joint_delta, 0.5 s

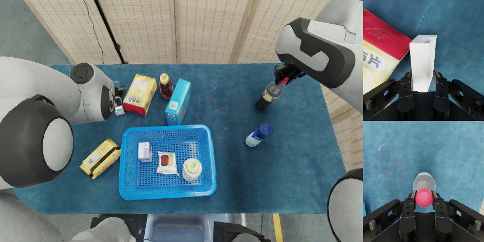R joints -2 15 -5 -109 2 123 -66, 608 -325 230, -1 1 -100, 22 -98 -1, 28. L joints 3 24 6 -136 -7 175 124, 561 353 53, 27 7 -96, -42 91 -5, 38. Camera 170 6 843, 36 4 -93, 11 -99 0

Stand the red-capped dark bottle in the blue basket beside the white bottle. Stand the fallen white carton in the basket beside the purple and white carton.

R501489500505498484503473 L493483508498506485496462
